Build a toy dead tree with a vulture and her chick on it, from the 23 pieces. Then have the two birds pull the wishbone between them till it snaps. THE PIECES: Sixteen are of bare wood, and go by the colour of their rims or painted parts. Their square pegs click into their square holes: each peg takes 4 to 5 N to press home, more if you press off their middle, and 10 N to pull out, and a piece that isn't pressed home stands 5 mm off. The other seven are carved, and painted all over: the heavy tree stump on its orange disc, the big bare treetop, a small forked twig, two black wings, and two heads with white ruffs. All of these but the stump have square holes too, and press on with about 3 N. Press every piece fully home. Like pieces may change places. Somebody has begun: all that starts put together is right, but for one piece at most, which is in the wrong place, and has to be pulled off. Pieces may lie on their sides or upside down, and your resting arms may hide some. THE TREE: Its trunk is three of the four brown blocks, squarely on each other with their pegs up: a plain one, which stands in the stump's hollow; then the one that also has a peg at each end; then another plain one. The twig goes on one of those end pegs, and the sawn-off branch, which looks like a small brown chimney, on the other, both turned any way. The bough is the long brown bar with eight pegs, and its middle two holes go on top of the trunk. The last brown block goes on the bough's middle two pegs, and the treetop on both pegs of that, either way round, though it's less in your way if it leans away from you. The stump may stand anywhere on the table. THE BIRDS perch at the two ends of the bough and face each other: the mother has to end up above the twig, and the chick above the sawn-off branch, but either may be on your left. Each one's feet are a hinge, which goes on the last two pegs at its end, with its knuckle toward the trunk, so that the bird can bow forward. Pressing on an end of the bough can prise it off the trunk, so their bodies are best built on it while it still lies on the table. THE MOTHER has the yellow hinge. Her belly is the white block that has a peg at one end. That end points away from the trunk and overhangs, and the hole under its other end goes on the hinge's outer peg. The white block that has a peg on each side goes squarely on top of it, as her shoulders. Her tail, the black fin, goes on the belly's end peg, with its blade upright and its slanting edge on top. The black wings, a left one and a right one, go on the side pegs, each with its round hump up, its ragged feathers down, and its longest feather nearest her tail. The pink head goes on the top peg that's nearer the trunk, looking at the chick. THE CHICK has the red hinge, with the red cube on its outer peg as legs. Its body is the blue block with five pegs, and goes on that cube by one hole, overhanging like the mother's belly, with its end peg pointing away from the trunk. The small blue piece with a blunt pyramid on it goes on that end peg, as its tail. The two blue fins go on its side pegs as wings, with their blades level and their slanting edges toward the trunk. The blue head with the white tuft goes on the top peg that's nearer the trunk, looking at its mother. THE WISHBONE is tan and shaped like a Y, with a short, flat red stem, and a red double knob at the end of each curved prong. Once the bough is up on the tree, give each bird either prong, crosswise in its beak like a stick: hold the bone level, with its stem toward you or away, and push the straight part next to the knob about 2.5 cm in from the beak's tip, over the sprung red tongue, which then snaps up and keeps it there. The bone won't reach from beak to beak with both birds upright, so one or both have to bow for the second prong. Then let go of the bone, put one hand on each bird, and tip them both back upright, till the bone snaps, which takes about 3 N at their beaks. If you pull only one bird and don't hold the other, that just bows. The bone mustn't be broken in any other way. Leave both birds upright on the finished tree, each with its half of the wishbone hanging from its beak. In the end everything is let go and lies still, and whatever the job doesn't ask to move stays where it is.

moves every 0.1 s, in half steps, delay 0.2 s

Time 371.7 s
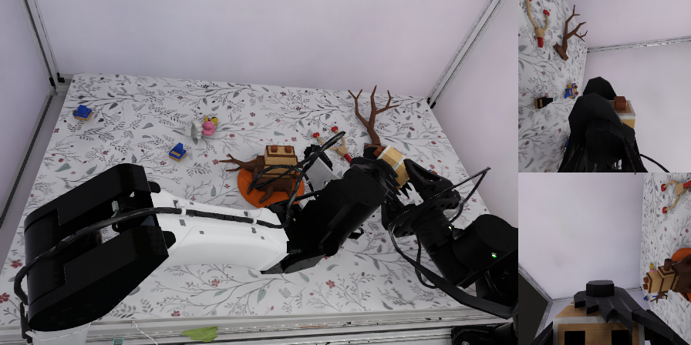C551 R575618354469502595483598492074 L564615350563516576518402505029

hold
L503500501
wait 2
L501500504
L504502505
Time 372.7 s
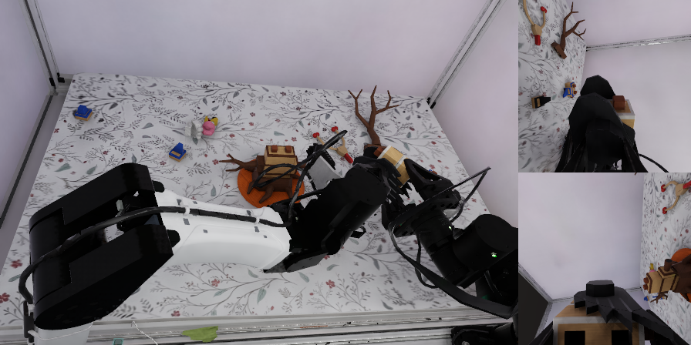C551 R575618354469502595483598492074 L565615350563515576517402505029

hold
R489498493501494502490 L503506509
R481496490501490502490 L506512517
R462490478501478504490 L506516523501498502490
R443484466502466506490 L503518526499496504490
R429480458503458508490 L498522529494502502490
R417476447503450509490 L493524532492506501490
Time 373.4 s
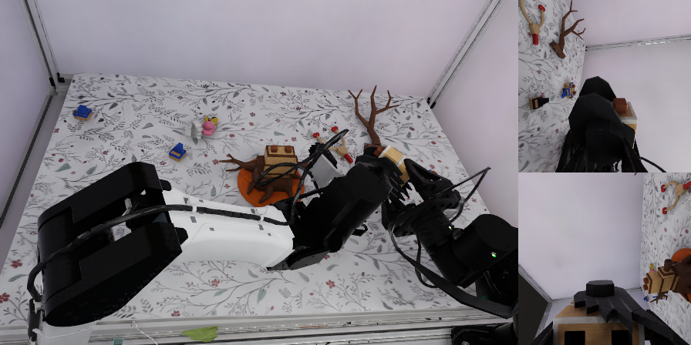C551 R575618354469502595483598492074 L566615352564514576516401505029

R417476447503450509490 L494528525497504497490
R416476446503450509490 L495530517501500496490
R414474446503448509490 L496530512506490498490
R414476446503448509490 L496528512508484504490
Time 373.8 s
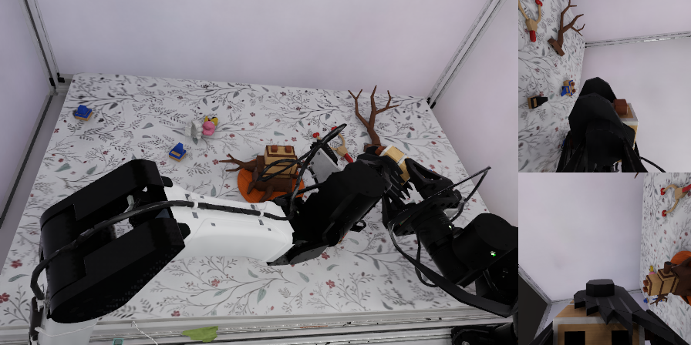C551 R576618355470503595484598492074 L567615353566515573516401505029

R414474444502448512490 L497524510506484511490
R411472443503448514490 L497520510502482516490
R411472443501448515490 L495516515497488520490
R411472443503448514490 L494512517493492522490
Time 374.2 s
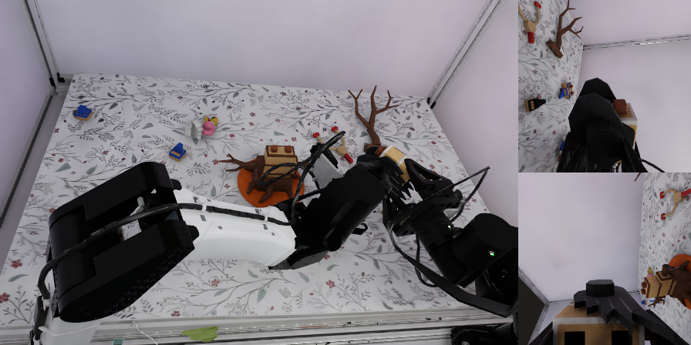C551 R576619355471503596486599493074 L568616353564512576514401504029

R411474443502446512490 L490516521488500515490
R409476444505446507490 L488518519488506507490
R407476443504444505490 L487524516492504503490
R407476443506444504490 L489528510497500499490
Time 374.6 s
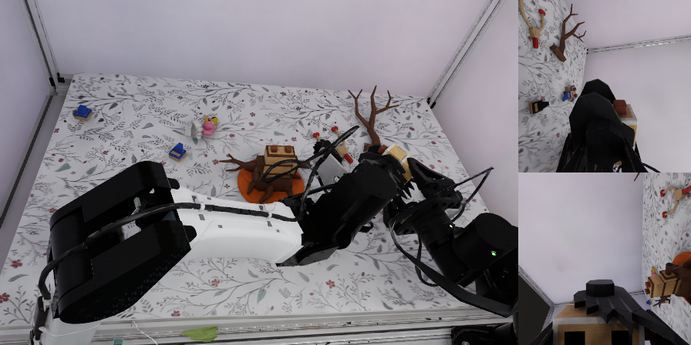C551 R577618355472502596481598492074 L568615353562516577520402505029

R423482454505454502490 L488524502
R438486463503464501490 L487520498499498498490
R449488470503470501490 L488516496
R455490476503476501490 L489514493
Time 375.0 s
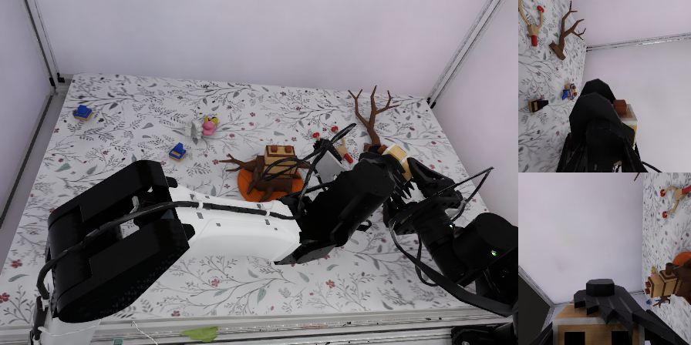C551 R577618355472502596481598492074 L568615354563516576519402505029

R458490477501476502490 L489514493
R463492481501480502490 L488512491498500501490
R469494484500482500490 L490510489
R474496488500486500490 L489508487
R479496490500490500490 L488508485
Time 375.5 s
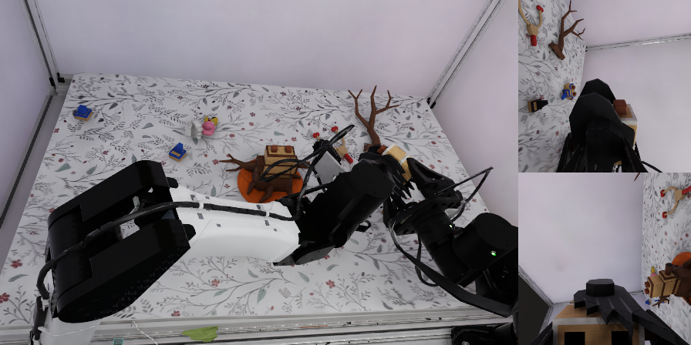C551 R577618355472502596482598492074 L568615354564515576518402504029

R485496493500492500490 L490506484
R490498495500496500490 L489504483497500499490
R492498496 L489504483
R490498495 L488504485
R489498493 L486502486
R489498493 L486504486
R489498493 L488504485
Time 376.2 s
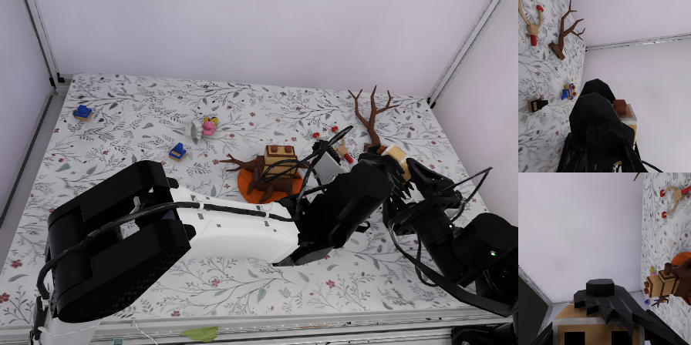C551 R577618355471503596482598492074 L568615353564515576518402504029

R490496495 L489502487
R494496496 L495500491
R497496499 L496500495
R498496501 L499500496
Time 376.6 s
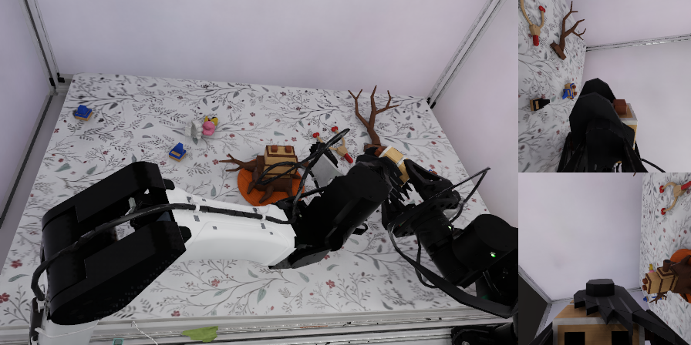C551 R575619354469503595483598491074 L567615352563515576517402505029

R500496500
R500496500
R501496502
R501496502
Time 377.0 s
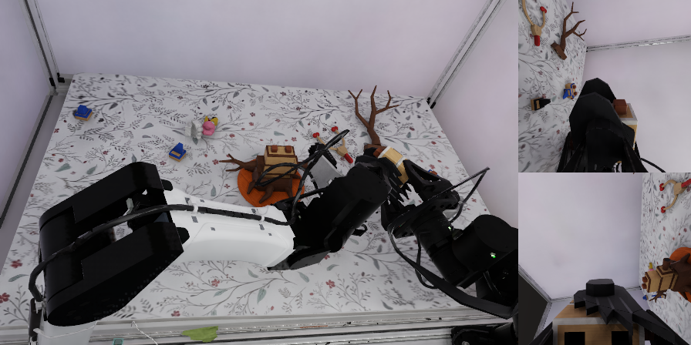C551 R575619354468503595483598491074 L566615352563515576517402505029

R501496502
R501496502
R501496502
R501496502
R501496502 L500502500501500502540
L500504500501500502540
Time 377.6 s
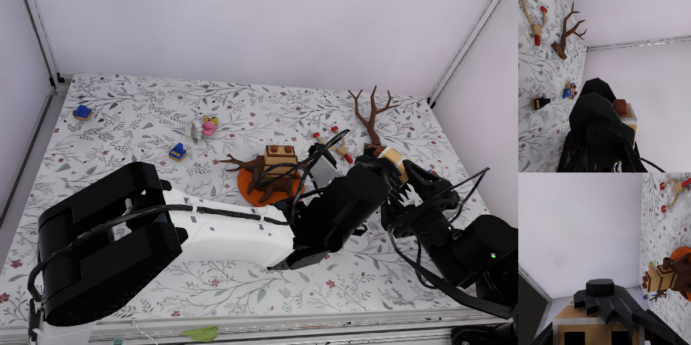C551 R575619354468503595483598491074 L566615352563515576517402506029

L500502500501500502540
L501502502500500500519
L491498493500500500514
L482496481500500500505
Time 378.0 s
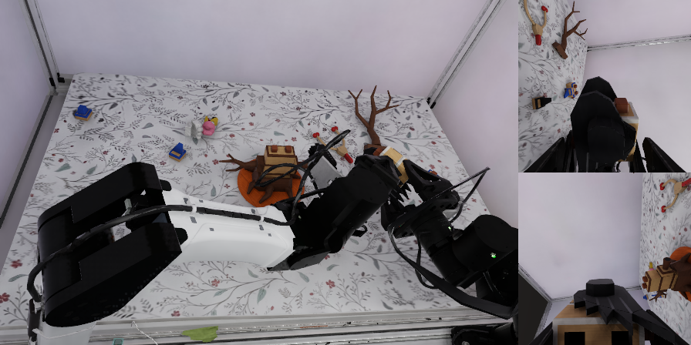C551 R575618354468503595483598491074 L566616352563516576518402506076

L461488474499504498500
L443478472497508497500
L424472485493520494500
L420468497489530493500
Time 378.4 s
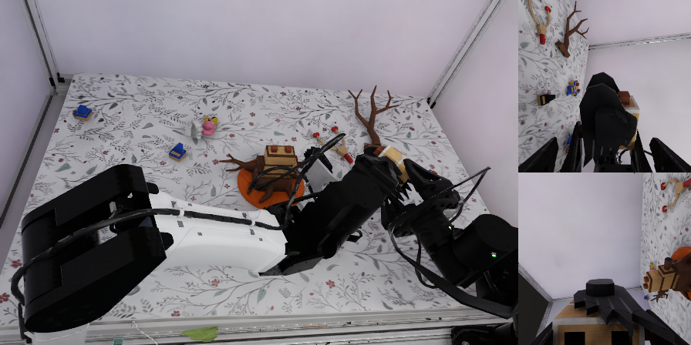C551 R575618354468503595482598492074 L563615348564517575519402506085

L440480509489528493500
R494500500500496500490 L444490505487534494500
R485498501500492500490 L449504489486544497500
R485498499500490500490 L462518482487540500500
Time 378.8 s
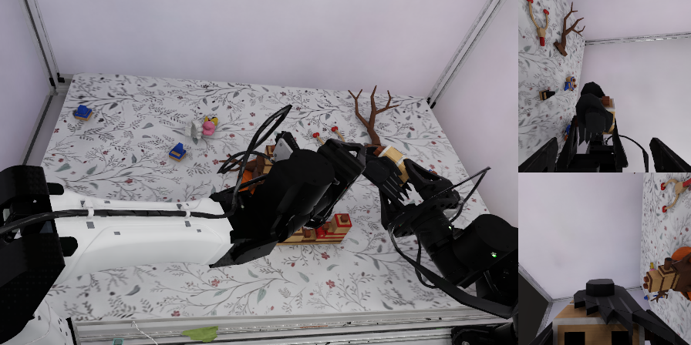C551 R575618354468503595482598492074 L549607348571515569514401507085

R471496498500482500490 L451504477488540496500
R460496495502474499490 L452496467489544493500
R460496495502474499490 L460504466490540495500
R448492491502466499490 L452502462489542493500
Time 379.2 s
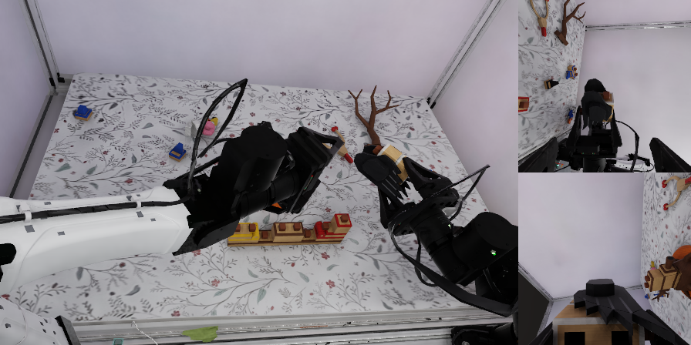C551 R574617354466502594482598491074 L540607347582517555514401510085

R435488485502456499490 L453502453489544493500
R425480481504448501490 L470514458490540495500
R420480474504444501490 L491512469492532496500
R422484467506440498490 L511512479493524498500
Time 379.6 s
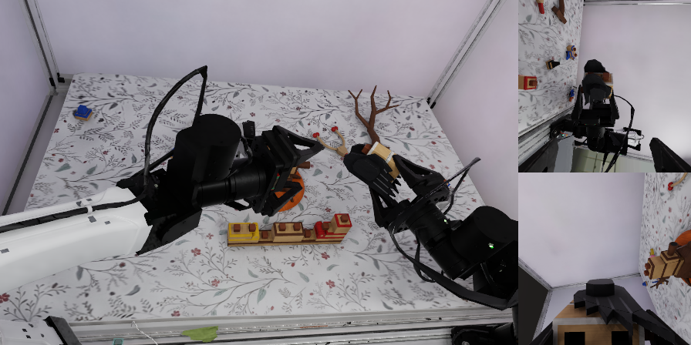C551 R568616354455502589482598489074 L530605342590515540512401511085

R422482461506440500490 L515516488494516500500
R429480458506440500490 L510516498496510499500
R435480456506444500490 L508518505496506501500
R447482460506452500490 L507516508
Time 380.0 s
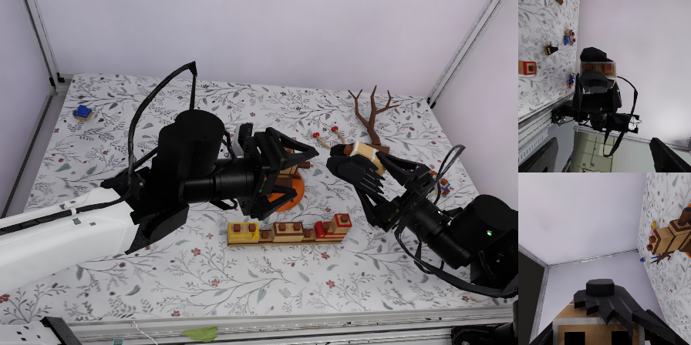C551 R559614352436501576485598486074 L529604338594514531511401512085

R456484461506458500490 L507516508
R464488464506464500490 L507512508
R469490469506468500490 L503502508
R473488472506470500490 L499492504
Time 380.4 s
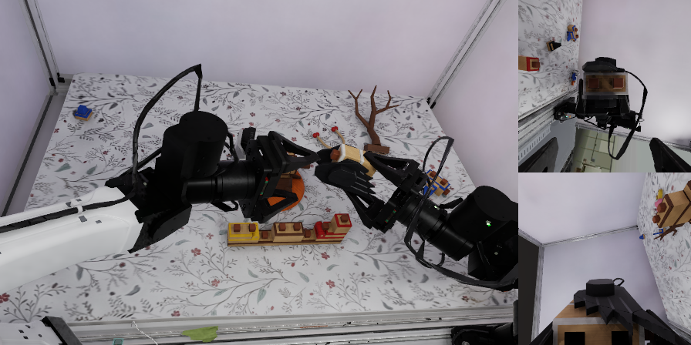C551 R552612348422500563487598484074 L531607338595516528513402514085

R478488476504476501490 L499490504
R481486477505476502490 L499490503
R482486475505476502490 L501494502
R483488476505478502490 L500496500
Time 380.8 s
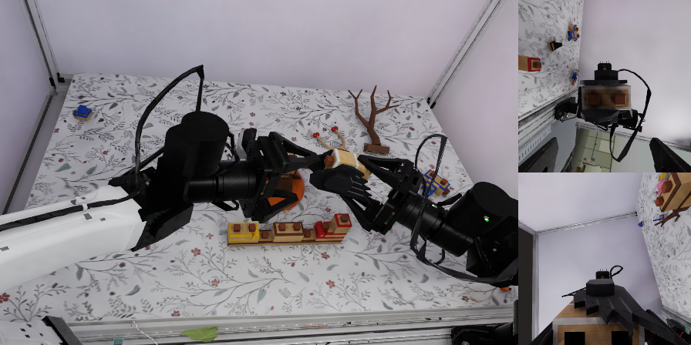C551 R550612346416500554489598484074 L531607338595516528512402514085

R486486480505482502490
R489488483505486502490
R491488488505490502490
R495488491505492502490
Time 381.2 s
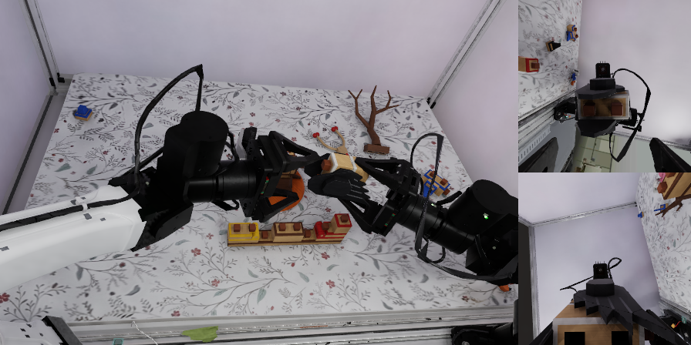C551 R548612344413500548490598483074 L531607338595515528512402513085

R495488491505494502490
R495488493505496502490
R498488494
R499490496
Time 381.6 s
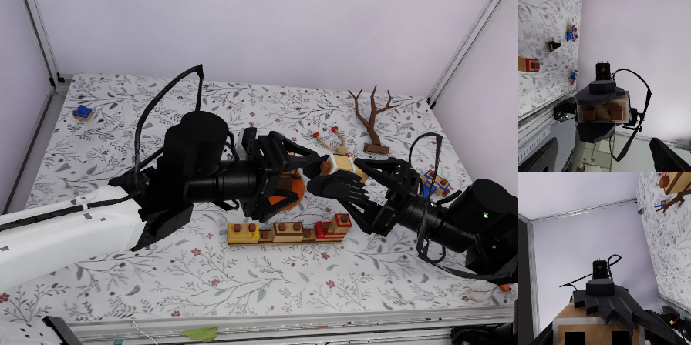C551 R548612343411500546491598483074 L531607338595515528512402513085

R499492496
R499492498
R499494498
R499496498
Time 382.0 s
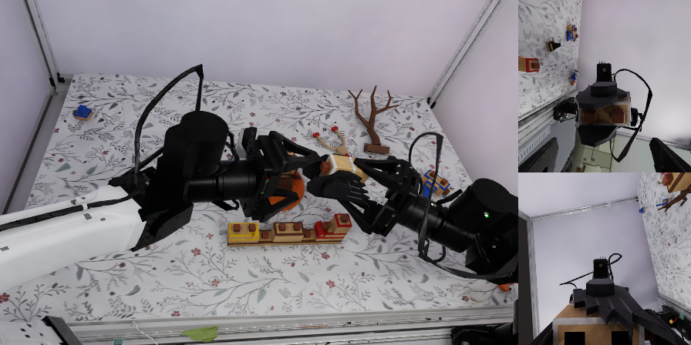C551 R547611343411499546491598484074 L531607338595515528512402513085

hold
hold
hold
hold
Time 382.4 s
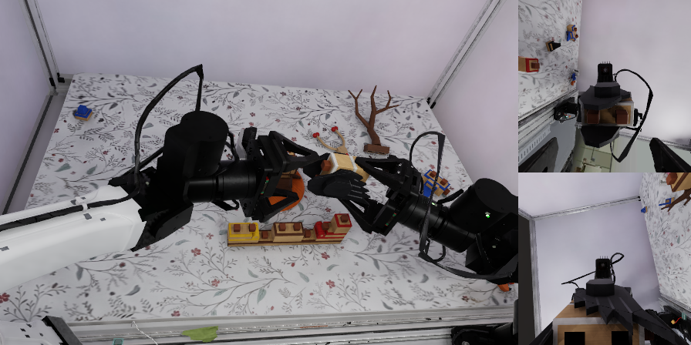C551 R547610343411498545490598485074 L531607338595515528512402513085

hold
L517500505499500498500
L532502505501502497500
L545504511
L552504513
L538498512
L532492512
L527492509
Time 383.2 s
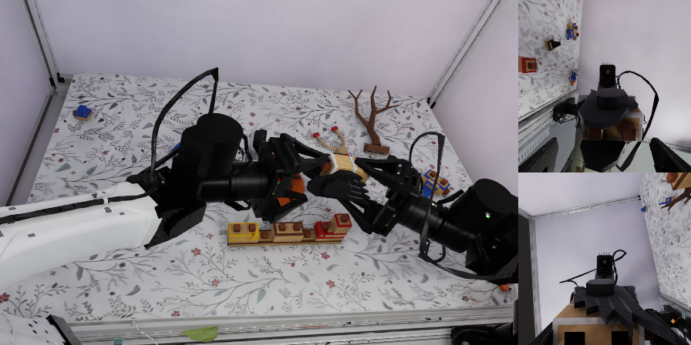C551 R547610343411498545490598485074 L536609339595516527513402514085

L531494508
L530498506
L524498506
L522496507
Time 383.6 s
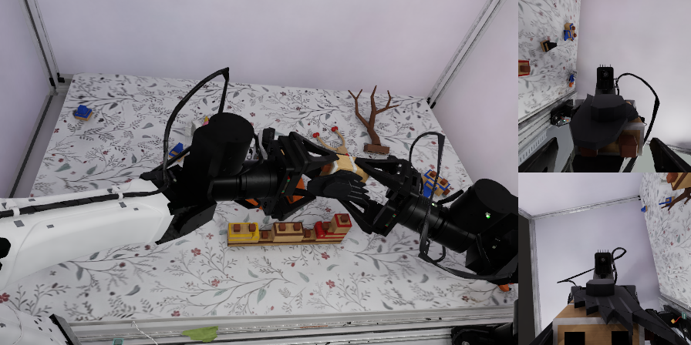C551 R547610343411498545490598485074 L539609341595515527512402513085

L524496508
L524496506
L520498503
L513498502
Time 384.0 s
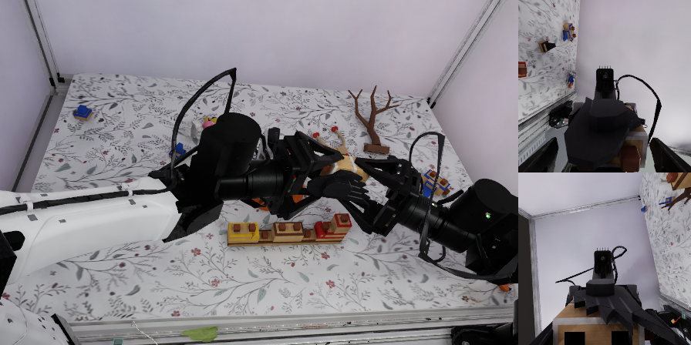C551 R547610343411498545490598485074 L541609341595515528512402513085

L511496502
L511496502
L511496500
L509498501
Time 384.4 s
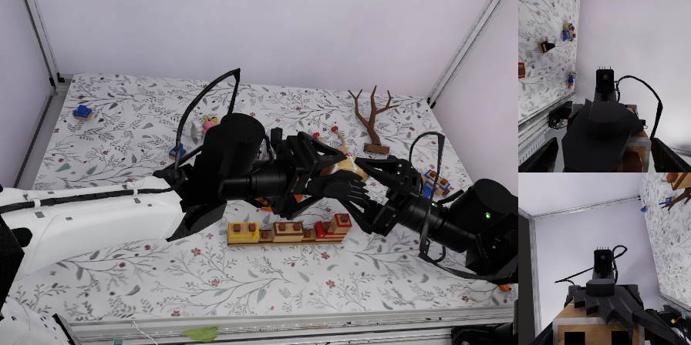C551 R547610343411498545490598485074 L542609342595515528512402513085

L504498501
hold
hold
hold
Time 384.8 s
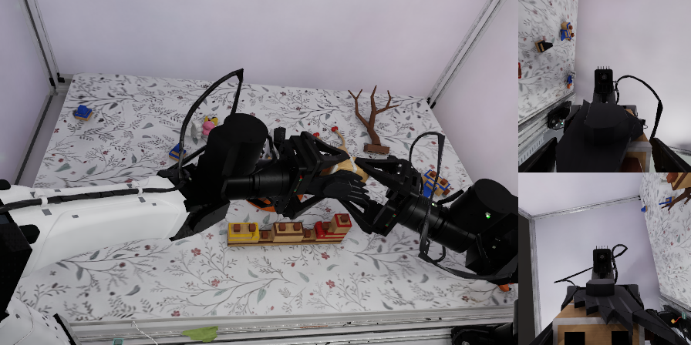C551 R547610343411498545490598485074 L543609342595514527511401513085

hold
hold
L500502500500500500466
L500502500500500500466
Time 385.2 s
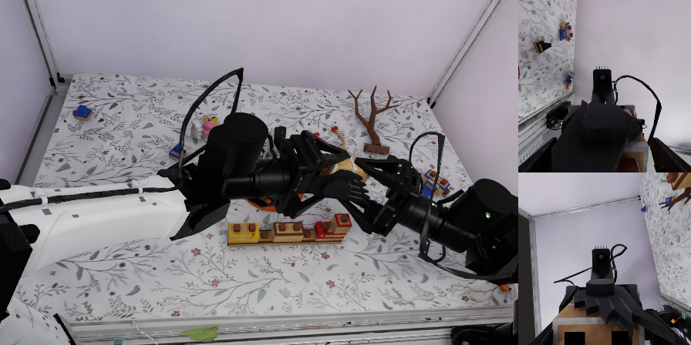C551 R547610343411498545490598485074 L543608342595514527511401512085

L500502500500500500478
L500502500500500500488
L500502500500500500488
L500502500500500500488
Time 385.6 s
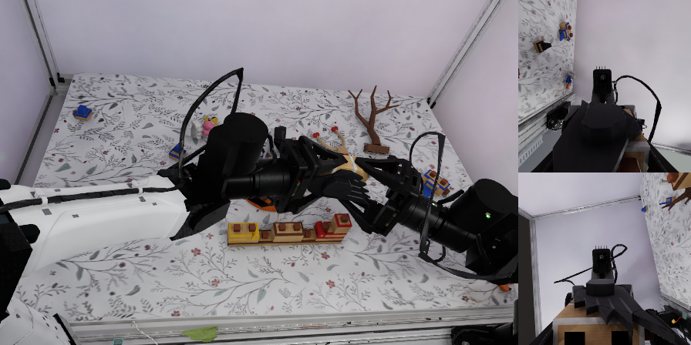C551 R547610343411497545490598485074 L543608342595514527511401512064

R500502500499498498521
R501502497500498500521
R501502497499500498518
R502508499
R515508505502500495500 L497494499
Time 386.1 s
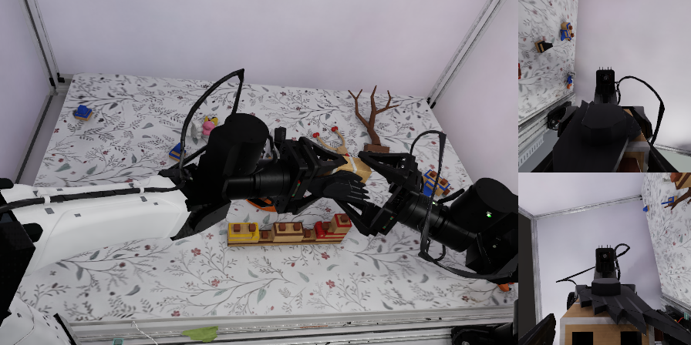C551 R547609343411497545489598485094 L544609342595514527511401513064

R528508511504500494500 L497494499
R542508523514498491500 L497494499
R554510531521498488500 L497498499
R557520539525500482500 L497504497
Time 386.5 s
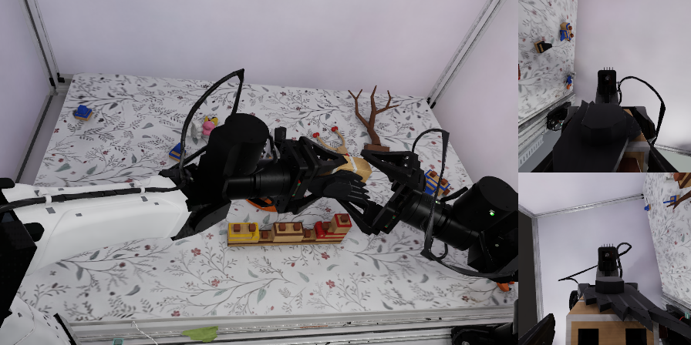C551 R548608343410496544489598486094 L544608342595513528510401512064

R554524536527500480500 L497508497
R542548534522500466500 L497506497
R536572536517504453500 L497508497
R533588537509506443500 L497508497
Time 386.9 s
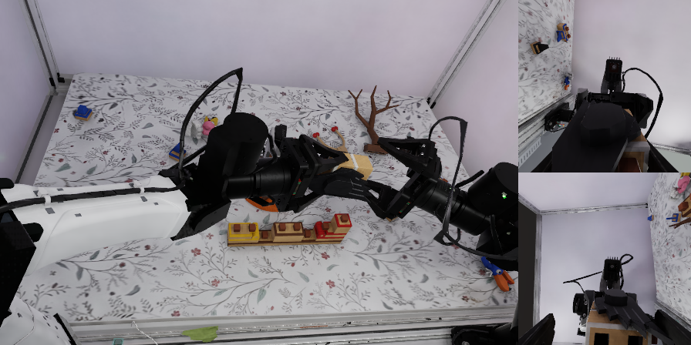C551 R556606349410495544493600497095 L544607342595512528509401511064

R526598531503506439500
R522596526498504437500 L499494498
R525596523496504436500 L499492498
R532598518493504434500 L499492498
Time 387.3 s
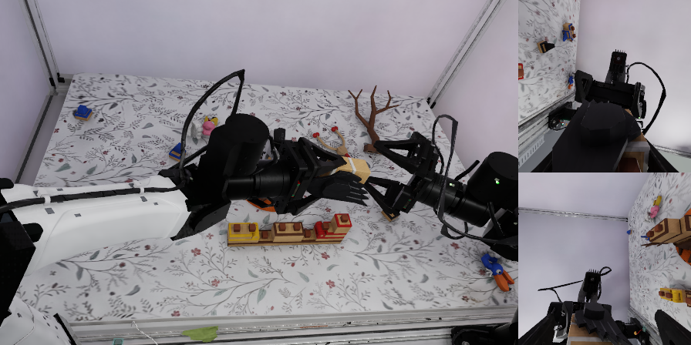C551 R560614355413511548514599503095 L543609342595515528512402514064

R539602513490504433500 L500494500
R545606507488504432500 L500496500
R551606505488504432500 L502496499
R558604500487504430500 L502494499
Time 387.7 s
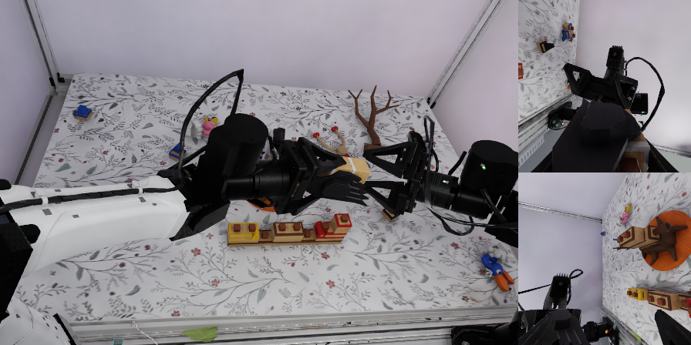C551 R562622357418532548538593502095 L543609342595515528512402513064

R563600498487502430500 L503494501
R569594496487500430500 L503494501
R573588495487498430500 L503494501
R576584491487494430500 L502496499
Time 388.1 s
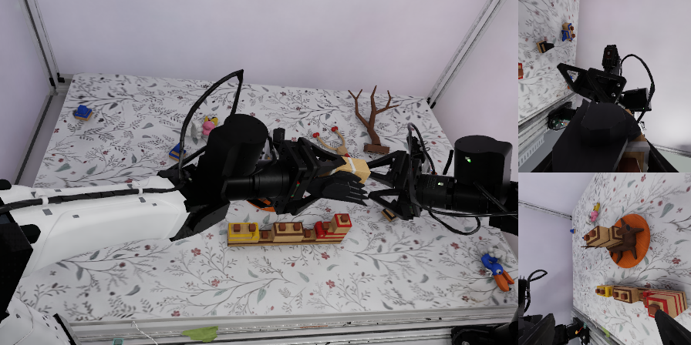C551 R567631357429553546560580500095 L543609342595514528511401513064

R579582488487490430500
R581576488485488431500
R583570489485484431500
R583564489484482433500
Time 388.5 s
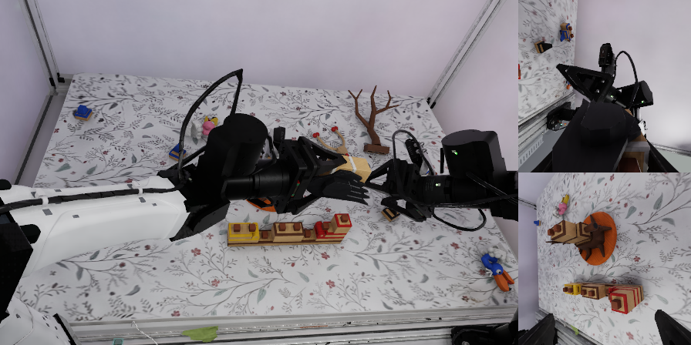C551 R573638357444571542579561500095 L543608342595514528511401513064

R585560488484478433500
R584558491483474436500
R583556493481472437500
R579554501481468441500
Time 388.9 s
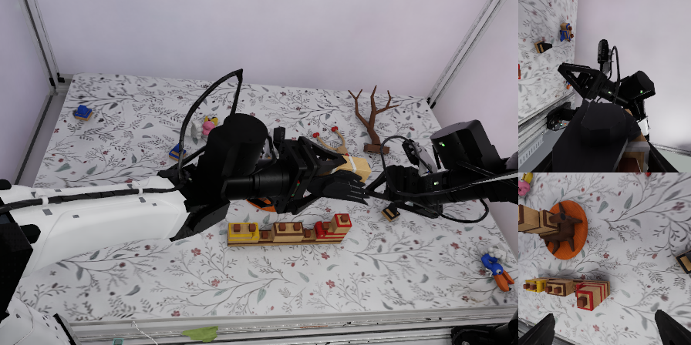C551 R581643357461585536591540506095 L543608342595514528511401513064

R577554506479464444500
R573556514476460447500
R571556519475456449500
R570558521473454455500
